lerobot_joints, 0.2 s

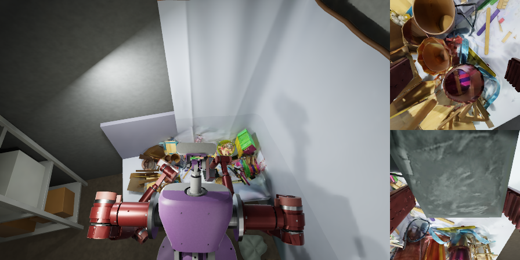R joints 159 -107 -88 -60 -4 81 94, 438 -64 109, 3 22 -98, -100 -2 -4, 82. L joints 35 96 -54 -93 10 83 -2, 447 194 203, 39 -6 -92, -52 -84 -17, 92. Camera -178 -13 1631, 56 3 -83, 3 -100 -1
{"right_j1.pos": 159.4, "right_j2.pos": -107.2, "right_j3.pos": -88.0, "right_j4.pos": -60.3, "right_j5.pos": -4.3, "right_j6.pos": 81.2, "right_j7.pos": 93.8, "right_grip.pos": 89, "left_j1.pos": 35.1, "left_j2.pos": 95.9, "left_j3.pos": -54.4, "left_j4.pos": -93.0, "left_j5.pos": 10.3, "left_j6.pos": 82.9, "left_j7.pos": -2.1, "left_grip.pos": 100}

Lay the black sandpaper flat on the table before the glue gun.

{"right_j1.pos": 160.3, "right_j2.pos": -110.1, "right_j3.pos": -90.2, "right_j4.pos": -54.8, "right_j5.pos": -5.5, "right_j6.pos": 77.9, "right_j7.pos": 95.3, "right_grip.pos": 80, "left_j1.pos": 35.1, "left_j2.pos": 95.9, "left_j3.pos": -54.4, "left_j4.pos": -93.0, "left_j5.pos": 10.3, "left_j6.pos": 82.9, "left_j7.pos": -2.1, "left_grip.pos": 100}
